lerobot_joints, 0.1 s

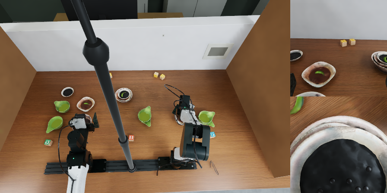R joints -10 80 37 -21 14 26, 289 -341 74, 38 -31 -87, -64 -77 0, 89. L joints 2 0 1 -5 1 -1, 242 255 191, 100 3 -8, 3 -100 2, 101. Camera -175 -49 995, 55 -4 -83, -4 -100 2
{"right_j1.pos": -10.0, "right_j2.pos": 80.3, "right_j3.pos": 37.3, "right_j4.pos": -20.7, "right_j5.pos": 14.0, "right_j6.pos": 25.9, "right_grip.pos": 88, "left_j1.pos": 2.4, "left_j2.pos": 0.0, "left_j3.pos": 1.3, "left_j4.pos": -5.3, "left_j5.pos": 1.3, "left_j6.pos": -1.4, "left_grip.pos": 100}

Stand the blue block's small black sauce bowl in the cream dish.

{"right_j1.pos": -9.7, "right_j2.pos": 81.5, "right_j3.pos": 36.2, "right_j4.pos": -18.5, "right_j5.pos": 14.1, "right_j6.pos": 26.3, "right_grip.pos": 76, "left_j1.pos": 2.4, "left_j2.pos": 0.0, "left_j3.pos": 1.3, "left_j4.pos": -5.3, "left_j5.pos": 1.3, "left_j6.pos": -1.4, "left_grip.pos": 100}
